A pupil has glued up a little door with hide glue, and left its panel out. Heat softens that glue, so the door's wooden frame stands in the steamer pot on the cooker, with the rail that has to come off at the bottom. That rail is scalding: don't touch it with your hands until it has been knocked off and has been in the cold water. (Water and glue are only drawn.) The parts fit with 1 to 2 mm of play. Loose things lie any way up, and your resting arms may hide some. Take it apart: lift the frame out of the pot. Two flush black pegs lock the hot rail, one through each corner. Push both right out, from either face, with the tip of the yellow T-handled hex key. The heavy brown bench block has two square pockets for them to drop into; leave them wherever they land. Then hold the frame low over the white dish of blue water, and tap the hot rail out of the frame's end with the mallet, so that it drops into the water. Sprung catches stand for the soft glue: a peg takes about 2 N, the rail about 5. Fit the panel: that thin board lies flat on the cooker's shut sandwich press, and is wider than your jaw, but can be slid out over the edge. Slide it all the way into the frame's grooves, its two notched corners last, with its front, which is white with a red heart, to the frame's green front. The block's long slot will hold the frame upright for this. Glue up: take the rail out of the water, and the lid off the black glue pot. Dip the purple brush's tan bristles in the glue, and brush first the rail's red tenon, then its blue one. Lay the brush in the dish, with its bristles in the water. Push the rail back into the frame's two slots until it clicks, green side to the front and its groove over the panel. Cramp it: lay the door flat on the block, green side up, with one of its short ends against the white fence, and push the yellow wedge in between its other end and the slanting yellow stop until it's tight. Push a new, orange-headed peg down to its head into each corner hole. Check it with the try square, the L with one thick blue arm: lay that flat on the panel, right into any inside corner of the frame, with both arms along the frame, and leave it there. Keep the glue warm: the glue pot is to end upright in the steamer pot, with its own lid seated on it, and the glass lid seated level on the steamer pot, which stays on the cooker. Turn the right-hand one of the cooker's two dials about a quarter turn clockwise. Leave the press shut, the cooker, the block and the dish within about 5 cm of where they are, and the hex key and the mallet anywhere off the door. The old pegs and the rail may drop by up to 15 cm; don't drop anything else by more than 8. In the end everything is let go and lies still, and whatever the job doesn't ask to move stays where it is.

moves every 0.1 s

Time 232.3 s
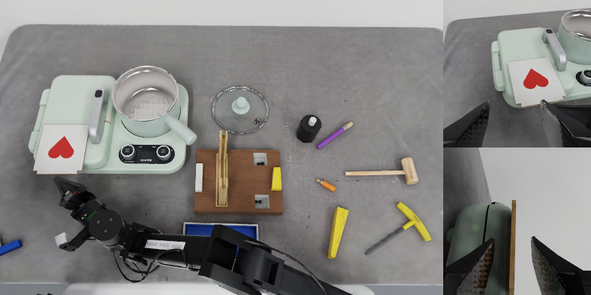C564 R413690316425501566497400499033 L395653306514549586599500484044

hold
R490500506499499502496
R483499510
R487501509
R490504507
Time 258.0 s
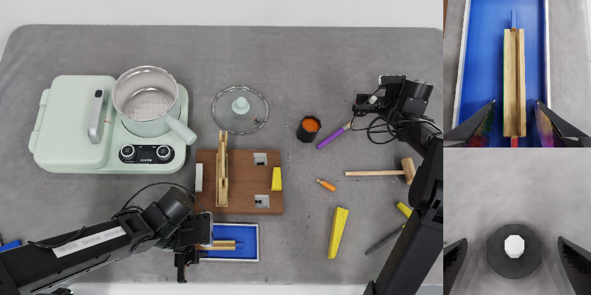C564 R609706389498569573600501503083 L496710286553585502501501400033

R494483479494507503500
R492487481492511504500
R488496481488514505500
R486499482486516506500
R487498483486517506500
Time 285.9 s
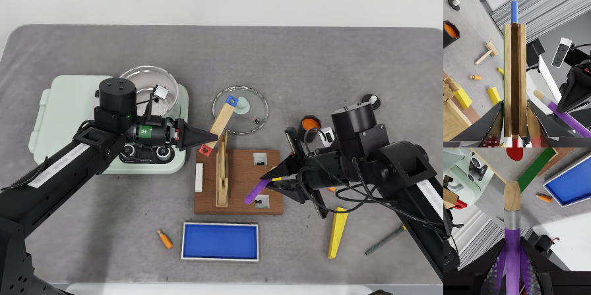C564 R524654306425566508541555427012 L502656330598518502516415450018

R518532472491514485490
R516528477492513487490
R514530478491513486490
R512534477491515484490
R511528483492513486490
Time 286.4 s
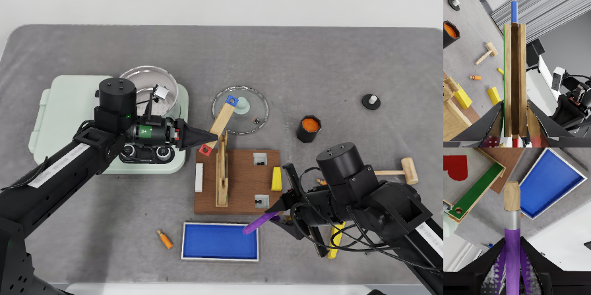C564 R527666294439579511537541417012 L502656330598518502516415450018

R509529486492514485490
R506534484492516483490
R507527488493513487490
R504527493494514486490
R499532492493516483490
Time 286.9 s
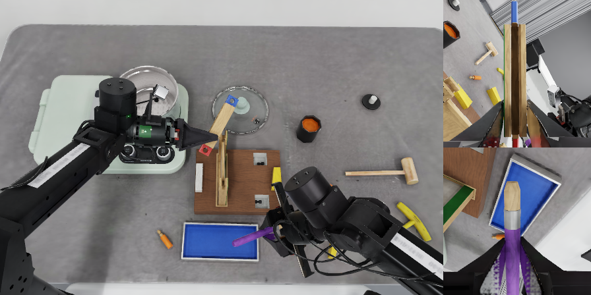C564 R524678288455589511530527408012 L502656330598518502516415450018

R495538493491518481490
R493537497492518481490
R498524500495513486490
R496522502496513486490
R491526503495514484490
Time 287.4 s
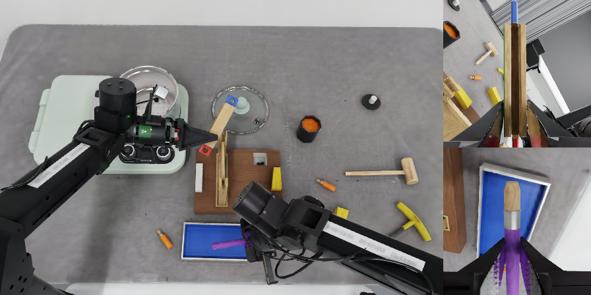C564 R516691286476597507516511402012 L502656330598518502516415450018

R495524501495512485490
R497521502496511487490
R498521503497511487490
R499523502497510487490
R503515502498507489490
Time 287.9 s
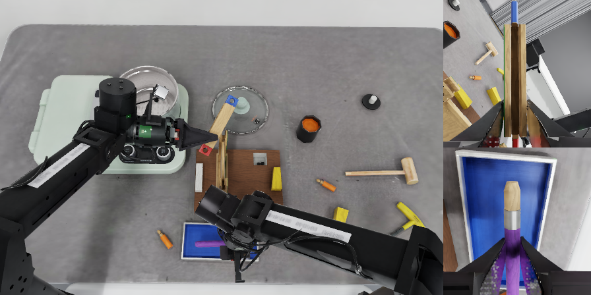C564 R509701287489599503504503400012 L502656330598518502516415450018

R506513502499505491490
R509513501499504491490
R510513500499504492490
R510511500499503493490
R510510500499503493490
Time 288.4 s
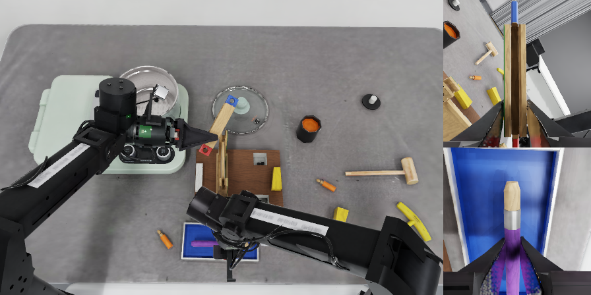C564 R507706288492600502501502400012 L502656330598518502516415450018

R510510500499503492490
R510509500499503493490
R510509500500503493490
R511507500500502493490
R512504500500502493490
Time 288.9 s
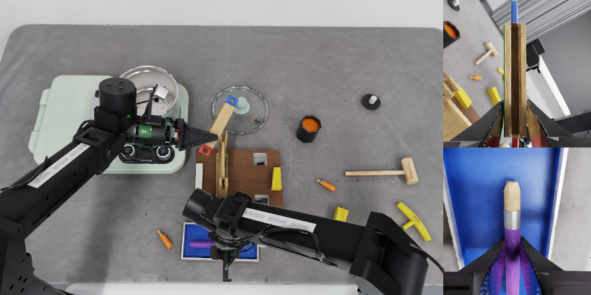C564 R506709288494600501499501400013 L502656330598518502516415450018

R513502500500502494490
R513502500500502494490
R513502500500502494490
R513502500500502494490
R512502500500501495490
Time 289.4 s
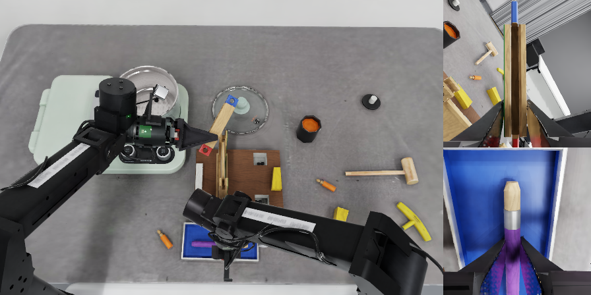C564 R507709288497600501498501400013 L502656330598518502516415450018

R508502499500501496490
R505501499
R502501499
hold
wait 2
R501500500500499499515
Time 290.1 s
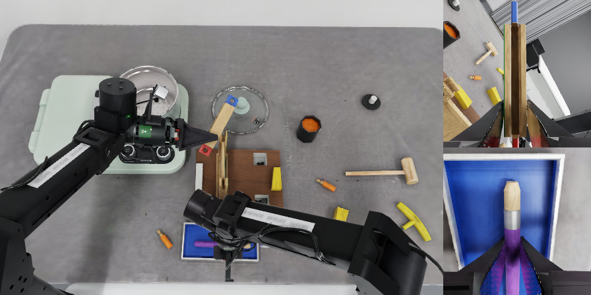C564 R509709288499600501497501400013 L502656330598518502516415450018

R501500500500500500515
R501500500500500500512
hold
hold
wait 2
R501487499501498501500 L502496496494495497490
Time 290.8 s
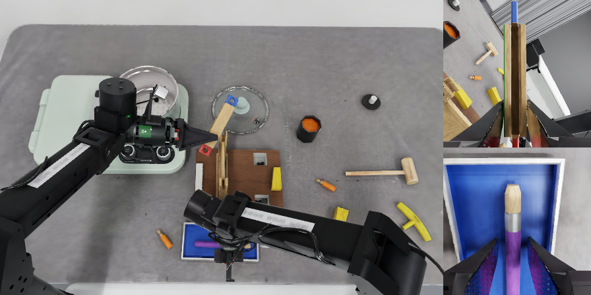C564 R509709288500600502498502400026 L502656330598517503516414451018

R503474500502497502500 L503492492489490494490
R506468502507494504500 L505488491486487491490
R508470505511493505500 L504487493485486490490
R511475507515492507500 L504487494485485490490
R512477509517491508500 L504487493484485490490
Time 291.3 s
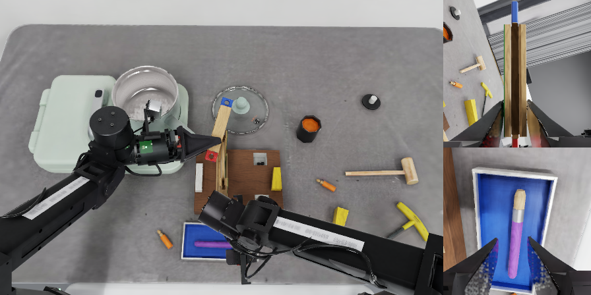C564 R514696288491599514506515401026 L503651325598507520513405473018

R510476511518490509500 L504488493484485490490
R508476512518490510500 L503489494484485490490
R508475513519490510500 L502490494484485491490
R507475513519490510500 L502490493484485491490
R505474515519490510500 L501495497490490494490
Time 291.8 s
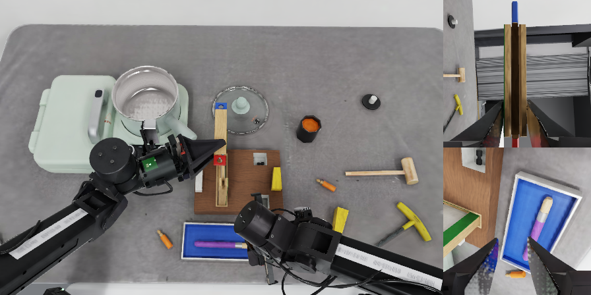C564 R519686291472589536517541410026 L505646321591500540502400496018

R504473516519490510500 L499501501495495498490
R503473517520490510500 L499504502
R502472518520490510500 L500503500
R501472519520490510500 L500503500
R498471519519490510500 L500503500
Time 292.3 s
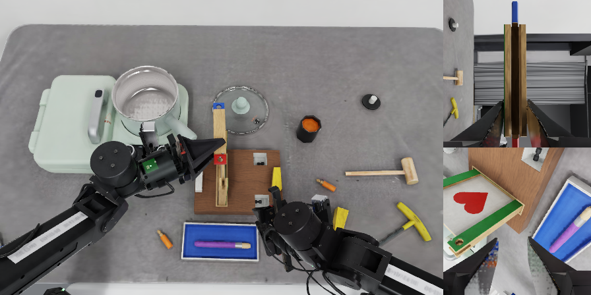C564 R522676298454572552522566428026 L505646322590500543501400499018

R496470519519489510500 L500502500
R495469520520489511500
R494468521520489511500
R492467522520489511500
R491466522520488511500
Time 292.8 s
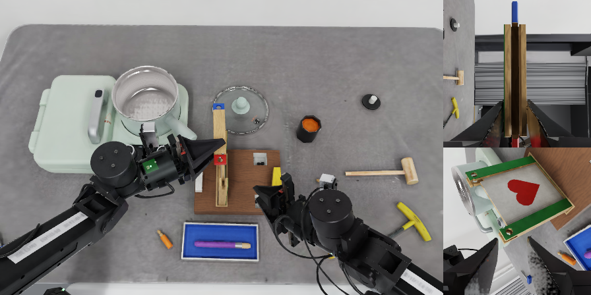C564 R521666307436549559520585451026 L505646322590501543501400499018

R490466522521488512500
R489465523521489512500
R489464524522489511500
R490465522521490511500
R491468518519491510500
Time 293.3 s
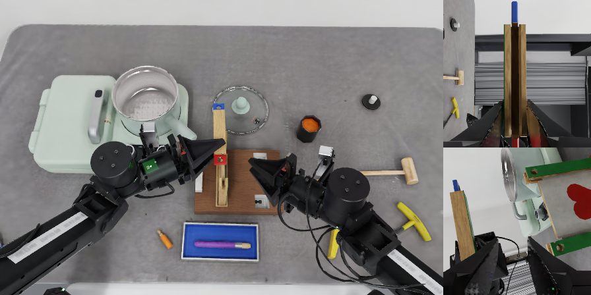C564 R518657317421524557512596476026 L505646322590501543501400499018

R492471515516492508500
R495478508511495505500
R496479507510496505500
R496479508510496505500
R496479508511497505500
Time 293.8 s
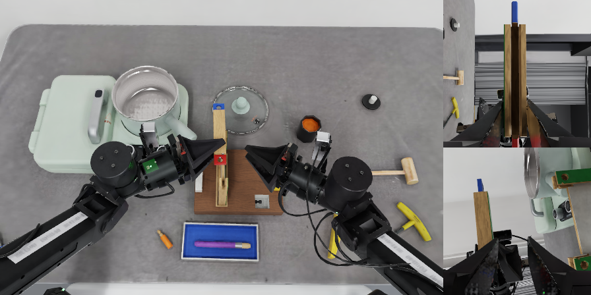C564 R516652322416512553507599487026 L505646322590501543501400499018

R497479507510497505500
R497480507509497504500
R497481506509497504500
R497482506509498504500
R498483505508498503500
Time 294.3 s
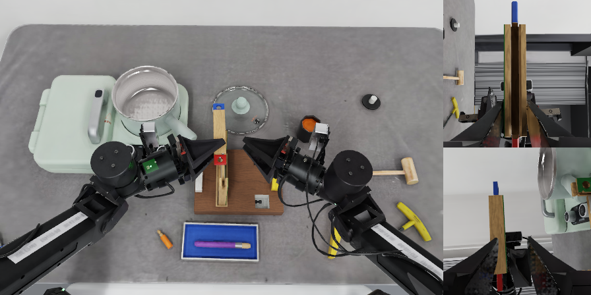C564 R515649325414506551503600494026 L505646322590501543501400499018

R499485503507499503500
R499487501506499502500
R500489500505500502500
R500490500504500501500
R500490500504500501500
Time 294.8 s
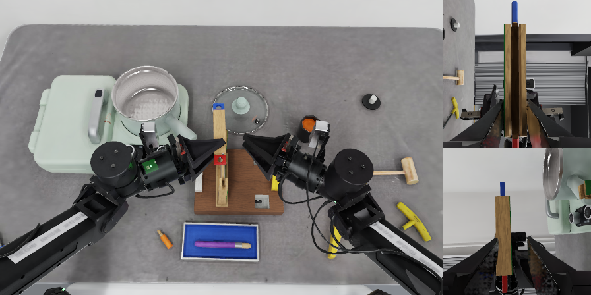C564 R515648325414503550502600497026 L505646322590501543501400499018

R500491500504500501500
R500492501503500501500
R500494501
R500497500
hold
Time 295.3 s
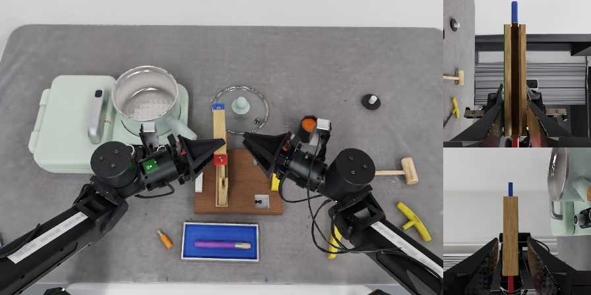C564 R515646325414501550501600499026 L505646322590501543501400499018

hold
hold
hold
R491499505500499501511
R484498509500498501511
R486498507500499501507
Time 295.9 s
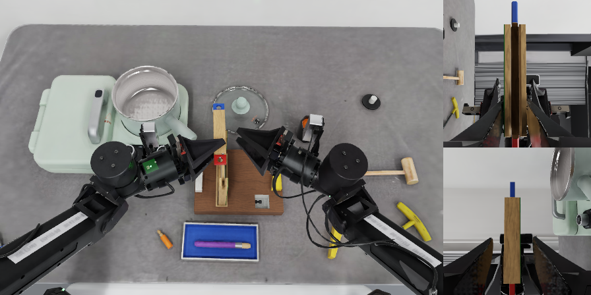C564 R511646327412501548501600500036 L505646322590501543501400499018

R489499507
R489500507
R490500507
R493500506499500501500
R494500505
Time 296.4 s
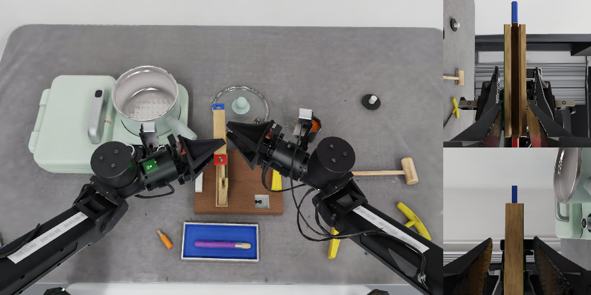C564 R507645329412500548500600500037 L505646322590501543501400499018

R494501504
R493500504
R493500505
R494501504
R497501503
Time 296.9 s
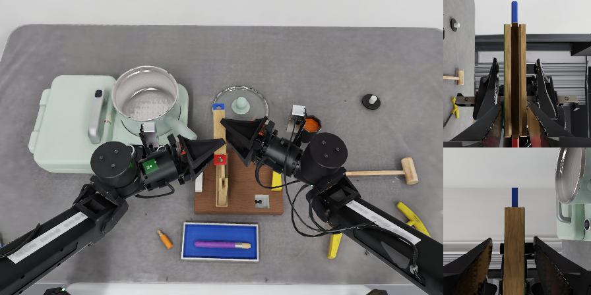C564 R504645331412500548500600500037 L505646322590501543501400499018

R499501502
hold
hold
hold
hold
hold
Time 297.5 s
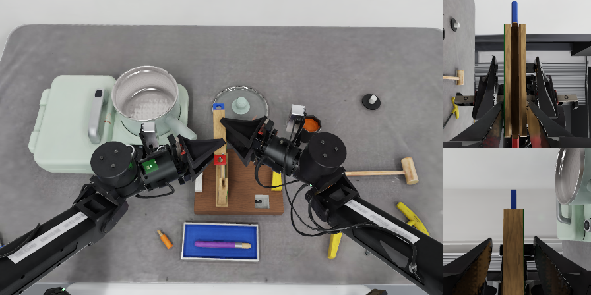C564 R504645331412500548500600500037 L505646322590501543501400499018

hold
R500500500500500500463
R500500500500500500463
R500500500500500500477
R500500500500500500483
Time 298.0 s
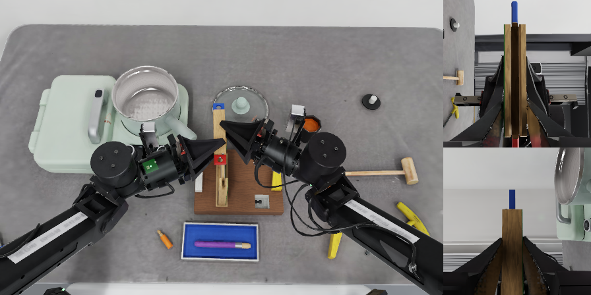C564 R504646331412500548500600500018 L505646322590501543501400499018

R500500499501500500483
R500500499501500500483
hold
R500499500
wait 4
L500501500500500500515
L500501500500500500515
L500501500500500500512
R500502500
R500502500
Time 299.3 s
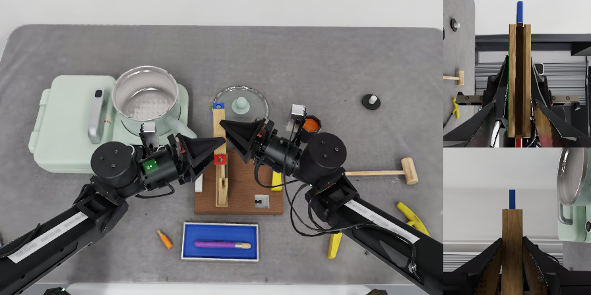C564 R504645331412499548500600501018 L505646322590501543501400499032

R500502500
hold
L488499495
L475500490499499500500
L467500489498498502500
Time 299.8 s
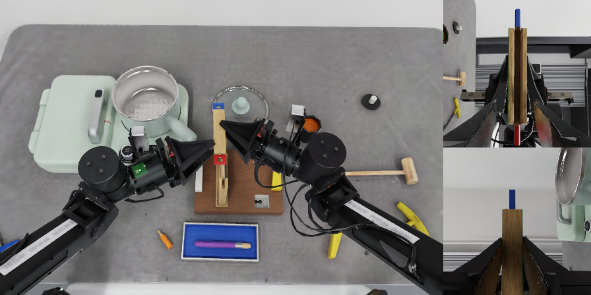C564 R504645331412500548500600501018 L498646320589501545501400500032

L464502492496497504500
L476503495497498504500
L476506498496497506500
L469507500494495508500
L468505500494495507500
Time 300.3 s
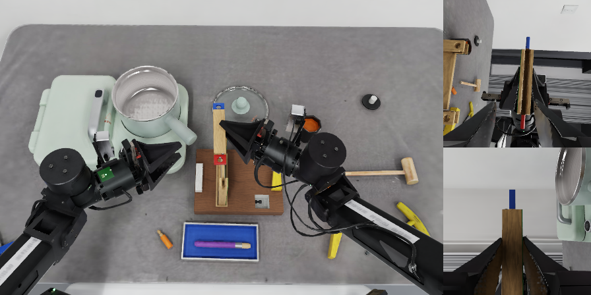C564 R504645331412500548500600500018 L483648319584512552509401508032

R500503500499500494490 L468503500495495507500
R500505500499499489490 L465503501495494508500
R500505499500499486490 L466502501495494508500
R500506499501499485490 L467503501494494509500
R500507499500500484490 L465503501494494509500
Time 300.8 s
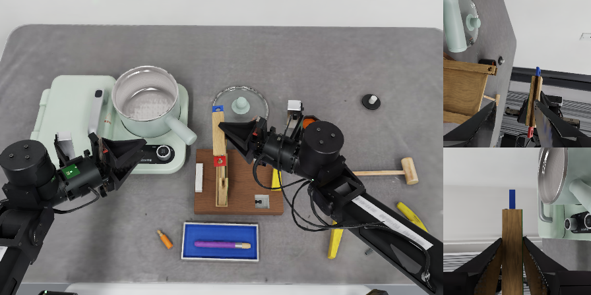C564 R503647331413516547517599498018 L466650321575527561519404520032

R501507500500500485490 L466503501495495508500
R502507499501500485490 L467504500495495508500
R501507499501499485490 L466503500495494508500
R501506500501499486490 L467502500495494508500
R501507500501500485490 L466503500495494508500
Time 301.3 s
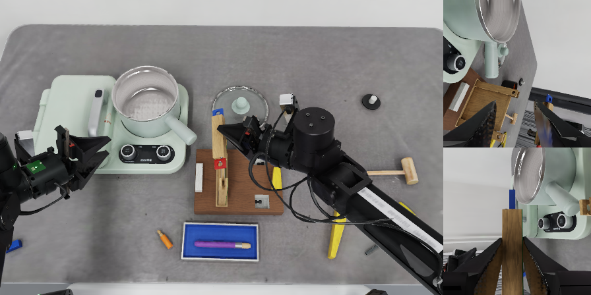C564 R503649331418535546538592498018 L448652323562542566527409532032

R502508500500500484490 L465503501495494509500
R502507500500500485490 L467502501495495508500
R502509500500499483490 L481500499498498505500
R502510500500499480490 L494499498
R503510500501499478490 L500497499
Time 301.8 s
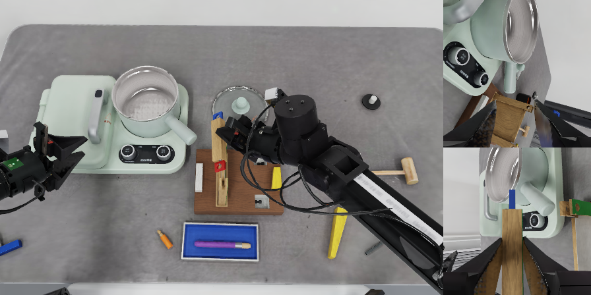C564 R503652331430555545561579498018 L438654323555550567531414539032

R504511499500499477490 L501496499
R504511499500500477490 L501496499
R504511499500500477490 L500496500
R505511500500499477490 L500497500
R505511500500499477490
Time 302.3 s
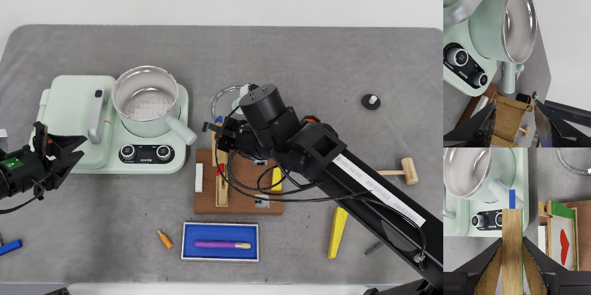C564 R502656331452576544585553499018 L438653323555550567532414538032

R506511499500499477490
R506510499500500477490
R506510500500500477490
R506510499500500477490
R507510499499500478490
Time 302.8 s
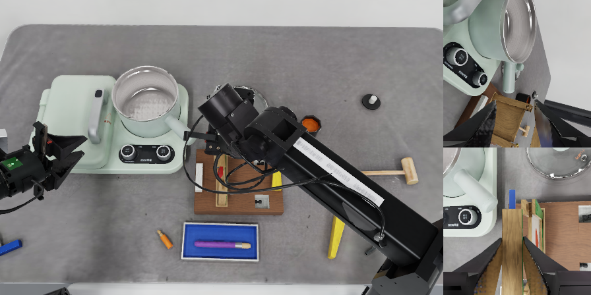C564 R502660330480588543598522501018 L438653323555550567532413538032

R508510499499500478490
R507511500500500484490
R507510499500500489490
R505508501500500493490
R503508501501500494490
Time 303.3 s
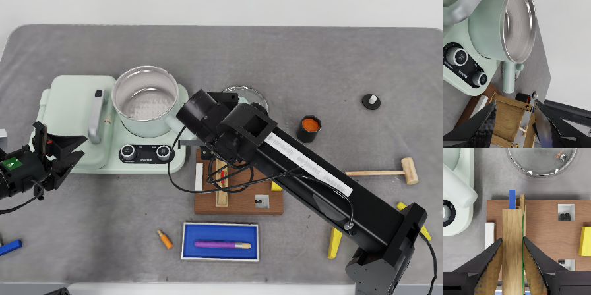C564 R503665330496591541600504501018 L438653323555550567532413538032

R503508501501500494490
R503506501501500495490
R503504501500500496490
R503503500
R503503500
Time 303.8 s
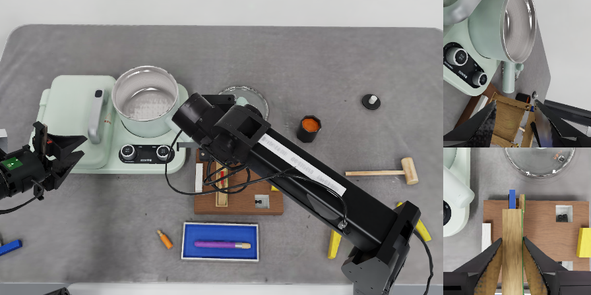C564 R503666330499591542600501502018 L438653323555550567532413538032

R503503500
R503503500
R503503500
R502503499
R501502499
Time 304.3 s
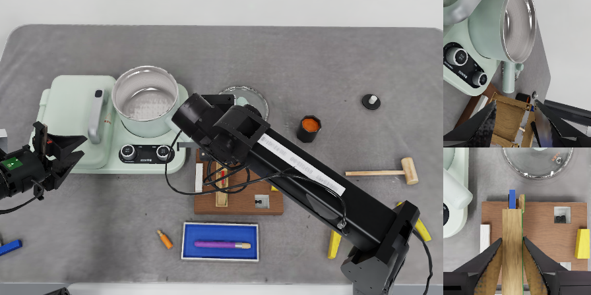C564 R503666330500590543600500501018 L438653323555550567532413538032

R501502499
R501502499
R500502499
R500502499
R500502499
R501501499
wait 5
R500499499506500500490
R500498498513500500490
R498497499511500501490
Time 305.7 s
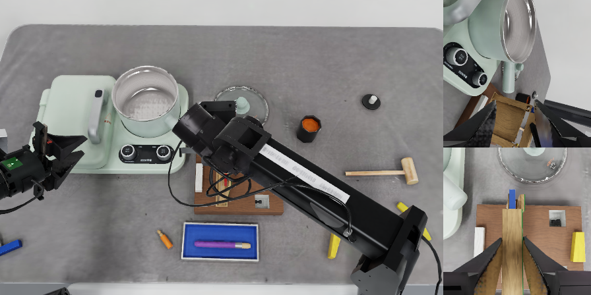C564 R504667330502587550600497502018 L438653323555550567532413538032

R496495502506500502490
R497494502503501502490
R498494502502501502490
R498494502502501502490
R498494502502500502490
R498495502502500502490
R498495501
R498495501
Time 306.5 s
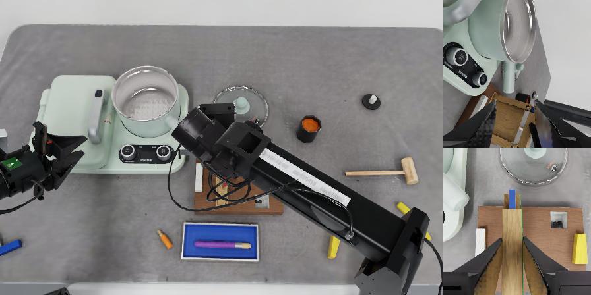C564 R504667329501586551600498502018 L438653323555550567532413538032

R499496502
R499496502
R500498502
R500499502
R500499501
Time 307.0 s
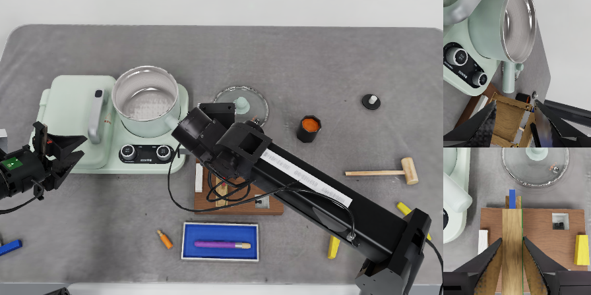C564 R503666330500586552600499502018 L438653323555550567532413538032

R501499501
hold
R500501501
R500502501500502500490
R500503501
R500504500
R500505500
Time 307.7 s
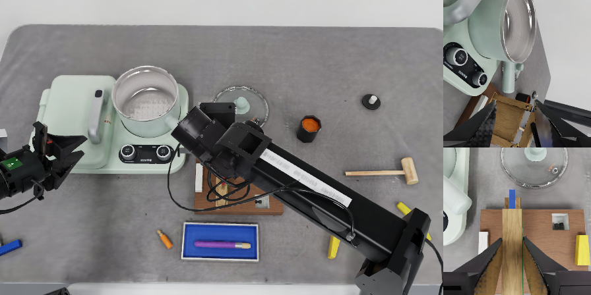C564 R503666330501585552600499500018 L438653323555550567532413538032

R500506500
R500507500
R500509500
R500510500
R500509500
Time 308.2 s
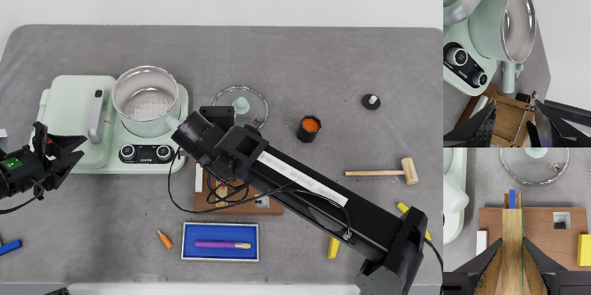C564 R503669330501586552600499500018 L438653323555550567532413538032

R500506500
R500506500
R500508500
R501507500
R500508499
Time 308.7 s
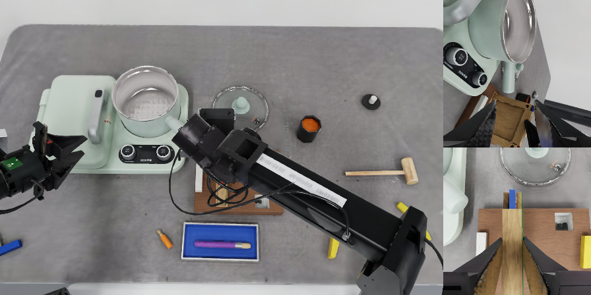C564 R503670330501585553600499500018 L438653323555550567532413538032

R500511499
R501511498
R501511498
R502510498
R501507499
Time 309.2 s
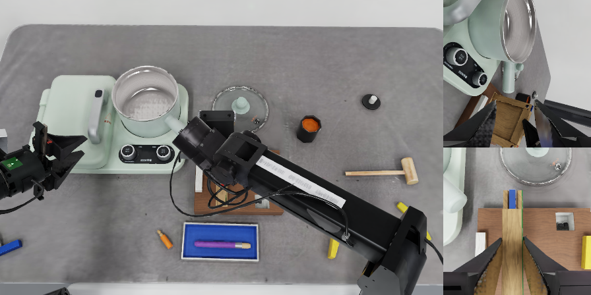C564 R503672330501585553600499500018 L438653323555550567532413538032

R500506499
R500506499
R500506499
R500505499
R500504498
R500503498
R500503498
R500503498499500499540
